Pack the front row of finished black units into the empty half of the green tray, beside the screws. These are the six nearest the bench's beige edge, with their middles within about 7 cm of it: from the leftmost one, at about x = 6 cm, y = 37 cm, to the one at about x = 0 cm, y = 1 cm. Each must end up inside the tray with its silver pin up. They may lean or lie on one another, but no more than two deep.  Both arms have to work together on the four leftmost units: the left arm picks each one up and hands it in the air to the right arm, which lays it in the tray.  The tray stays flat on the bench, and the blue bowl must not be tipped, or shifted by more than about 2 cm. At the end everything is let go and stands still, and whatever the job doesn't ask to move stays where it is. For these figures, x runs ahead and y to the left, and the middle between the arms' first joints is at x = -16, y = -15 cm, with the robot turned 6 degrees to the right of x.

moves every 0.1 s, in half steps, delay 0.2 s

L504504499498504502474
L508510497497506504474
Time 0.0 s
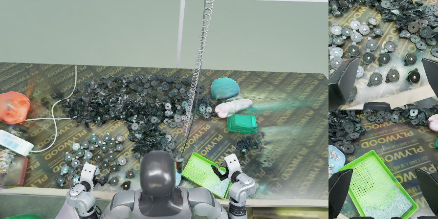C555 R565724335466559573591501541082e569720272 L428727326527558577594500467082e433726264

L525532491490520511485
L541552483485534518500
L558578478478550529500e513470447
L568592477475562535500e503456450
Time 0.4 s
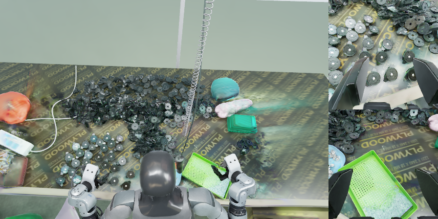C555 R565724335466559573591501541082e569720272 L431730325531561573592500461057e433725262

L577598480473570533500
L577598484476570531500
L559596484478560529500
L549590484478552525500
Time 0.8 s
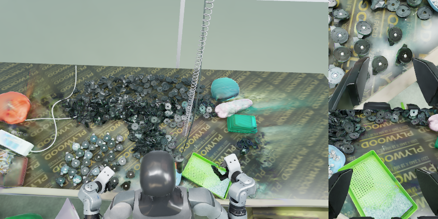C555 R565724335466559573591501541082e569720272 L443748321539580546569508428057e433719257

L530572490483538520500
L519554493486528516500
L509534493493516509500
L505518497495508505500
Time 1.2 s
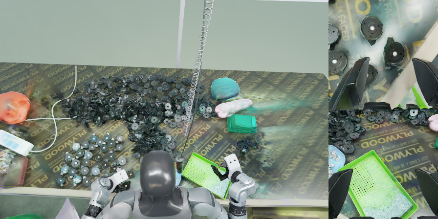C555 R565724335466559573591501541082e569720272 L449760319538588528548507413057e428717261

L502508498
hold
hold
hold
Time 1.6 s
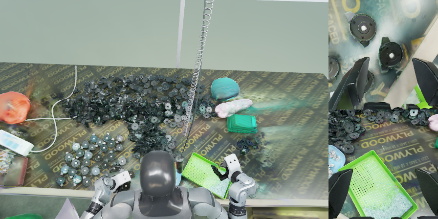C555 R565724335466559573591501541082e569720272 L450764318537590523544505410057e427717263

hold
hold
hold
hold
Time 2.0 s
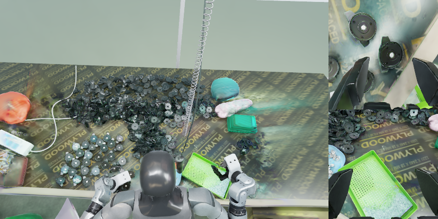C555 R565724335466559573591501541082e569720272 L450764318536590523544505410057e427717264

L500504500
L500508500
L504524501
L506536503500496500500
L506542503
L506542503
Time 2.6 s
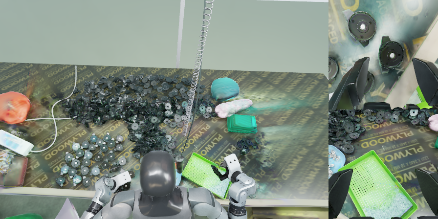C555 R565724335466559573591501541082e569720272 L450767319536590524544506410057e427717264

L504534503
L506526501
L504516501
L504508501
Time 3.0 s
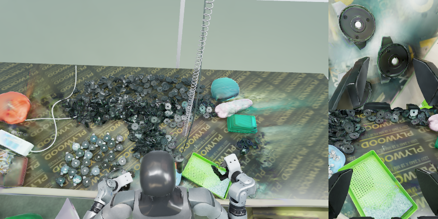C555 R565724335466559573591501541082e569720272 L451772319535590524545506411057e428720264

L500508498
L500506498
L500506498
L500506498
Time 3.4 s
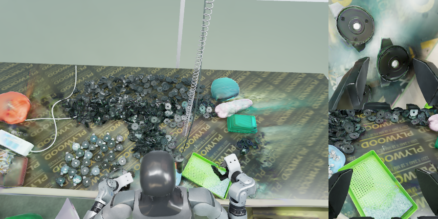C555 R565724335466559573591501541082e569720272 L451773320536590524543507410057e428720265

L498506498
L498506498
L498506498
L500506498
R500500502 L500504498498498500460
R498500502 L498502498498498500460
R493502507502496498500 L495500503500496500460
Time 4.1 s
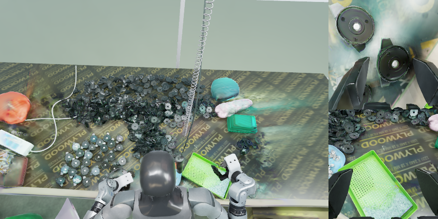C555 R565724335466559573591501541082e569720272 L452773319537590523543505410043e428720265

R486504512505492497500 L495500503500496500460
R475506521509486495500e499500496 L495496503500496500460
R468508528511482495500e499500496 L494490501500496500460
R455510536515474494500 L494462501
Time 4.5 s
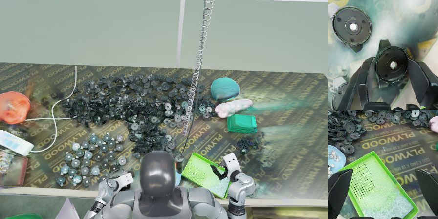C555 R564724337465558574590500543082e569721273 L452773319536590523543505410042e428720265

R452510544519472493500 L496436499
R447514545519470493500 L519418535502492488490
R447516547519472491500 L543414570500486482490
R447518547519470491500 L570426596498478471490
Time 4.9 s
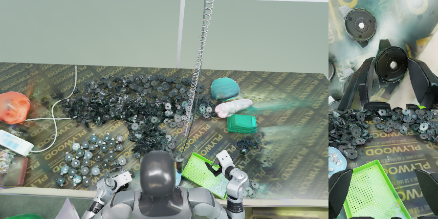C555 R557726343456553573583493555082e568722274 L451766320536590524545505411042e427719267

R445516547519470491500 L583450590488474468490
R445518547519470491500 L593470585483472461490
R443516547519470491500 L595482586481470463490
R445518545519470491500 L600484584483470461490
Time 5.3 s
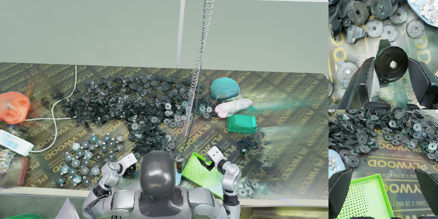C555 R547729352445546570571481568082e567725279 L465751341548581533557500418042e428726291

R443518545519470491500 L603478585487468464490
R443518545522470489500 L614468580487470462490e561492587
R443516545521470491500 L629454576490472456490
R446516541519470491500 L640452572492474455490
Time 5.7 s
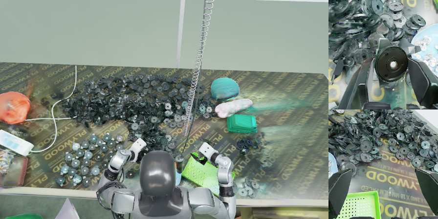C555 R539732359437543565559472575082e566727286 L479749356556573539569486429042e438729308

R448516537519472493500 L630458570495474463490
R454514530517476492500 L618468565498478471490
R458512527515478494500 L611480562501480480490e567486525
R469504520513484496500 L586498550502486488490e540486518
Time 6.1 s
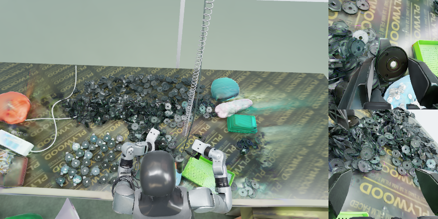C555 R530736366429539559545461580082e564728293 L503742368566560545572464441042e455731318

R476502515510488497500 L575506539503494490490
R483496508508492499500 L549504525503498494490
R487492506506494499500 L532496515505502497490
R491488505506496501500 L521484507506504497490
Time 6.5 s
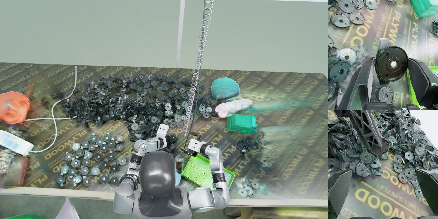C555 R526739369426539555537456582082e562729298 L515745376565557551576459449042e463730320

R492486503506496501500 L520480503506504497490
R494486503506498501500 L516478502506504497490
R492486503 L516480502505504497490
R494488503 L516480502505504497490
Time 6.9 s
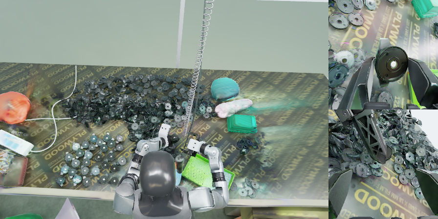C555 R525739370425539554536455582082e562729298 L516746377565557551576459450042e464729320

R495492503 L516480502505504497490
R500496502 L512484500504504499490
L508490499
L506494499
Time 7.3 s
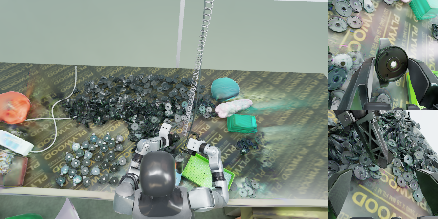C555 R525738370425538554535454581082e562729299 L517744377565555552575459449042e464729321

L504496499
hold
hold
hold
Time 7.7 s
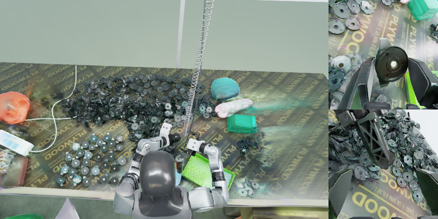C555 R525737370425537554535453581082e562729299 L518743377566555551575459448042e465729321

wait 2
R495502503
R489506507
R473518519503500505500
R460530527505500507500
R451532532503498505500
R449532533
R456528526
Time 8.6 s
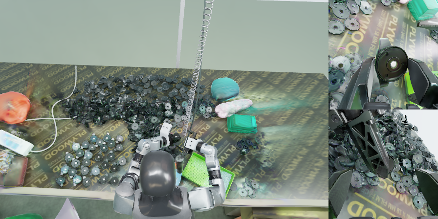C555 R520739374424533556538452579082e559730302 L518743377566555551575459448042e465728321

R463526521
R476518511
R483512506
R490508499
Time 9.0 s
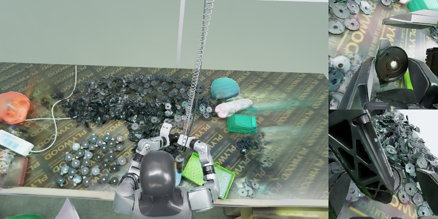C555 R513743380424533556538452580082e554731307 L518743377566555551575459448042e465728321

R492504499
R492502497
R494502497
R494500497
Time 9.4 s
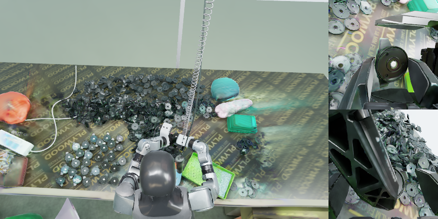C555 R512744380424534556537453580082e554731307 L518743377566555551575459448042e465728321

R494500497
hold
hold
hold
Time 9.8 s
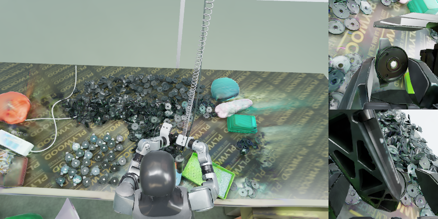C555 R512744379424534555537453580082e554731307 L518743377566555551575459448042e465728321

hold
R500498500502500500460
R500500500500500500460
R500500500500500500460
R500500502500502500460
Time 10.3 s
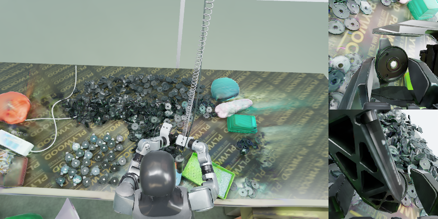C555 R512744379424534555536452580065e554731307 L518743377566555551575459448041e465728321

R500500502500502500460
R500500502500500500460
hold
hold
